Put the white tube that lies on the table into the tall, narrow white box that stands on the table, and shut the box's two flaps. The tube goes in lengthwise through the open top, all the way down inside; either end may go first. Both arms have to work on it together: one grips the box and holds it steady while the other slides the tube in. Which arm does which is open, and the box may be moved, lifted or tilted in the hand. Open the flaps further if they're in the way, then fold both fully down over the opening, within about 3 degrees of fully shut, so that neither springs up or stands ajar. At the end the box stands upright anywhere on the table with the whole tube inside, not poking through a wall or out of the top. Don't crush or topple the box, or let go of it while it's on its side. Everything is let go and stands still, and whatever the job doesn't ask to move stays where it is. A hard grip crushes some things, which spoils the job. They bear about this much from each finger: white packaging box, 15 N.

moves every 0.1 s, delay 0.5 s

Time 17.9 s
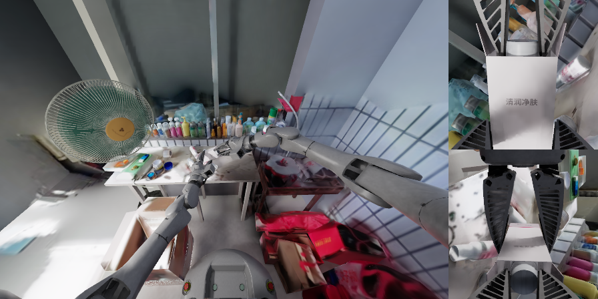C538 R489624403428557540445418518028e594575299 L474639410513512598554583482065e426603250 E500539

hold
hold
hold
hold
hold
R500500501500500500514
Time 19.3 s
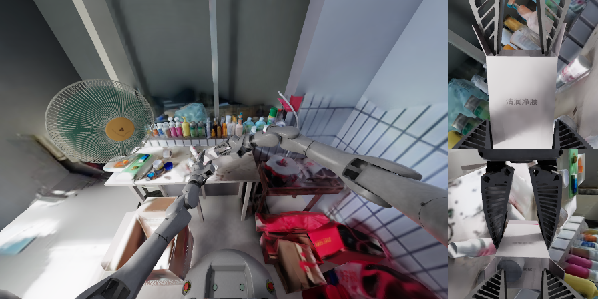C538 R490623404428557541445418518036e594575299 L473639410513512598554583482065e426603250 E500539

R517490492
R510492496
R503497498
R499499498
R499499498
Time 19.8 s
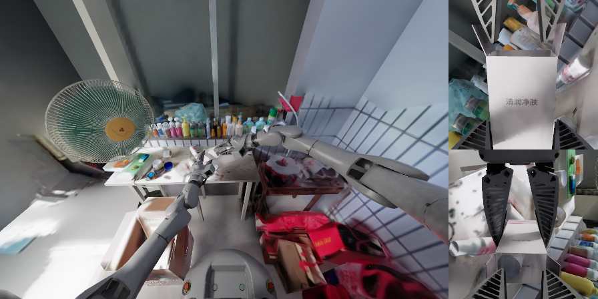C538 R493621402428557539446418518036e596574298 L473639410513512598554583482065e426603250 E500539

hold
hold
hold
hold
R500500500500499500540
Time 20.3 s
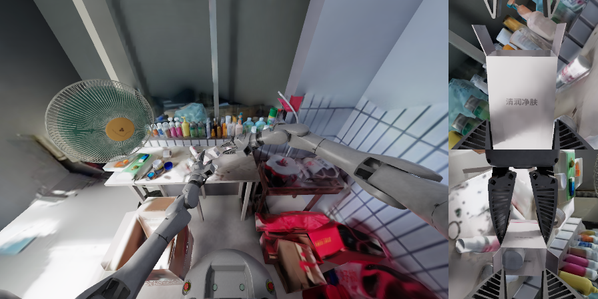C538 R496619401427557539446418518036e599573298 L473639410513512598554583482065e426603250 E500539

R500500500500499500540
R500499501500500501540
R499500500500500501527
R500501500500500500516
R501501500500500500505
hold
